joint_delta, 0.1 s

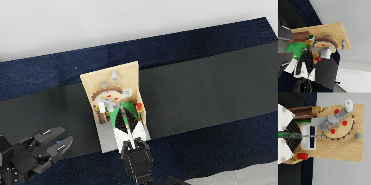R joints -10 -13 63 -69 -26 -20 -48, 517 -4 122, 96 5 -27, 6 -100 0, 10. L joints 2 52 -23 -97 30 1 -34, 436 176 237, 50 -76 -42, -83 -55 0, 26. Camera 151 24 1007, 43 -10 -90, -22 -97 0

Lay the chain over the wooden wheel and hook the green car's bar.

R500500500500500500500539 L500500500500500500500501
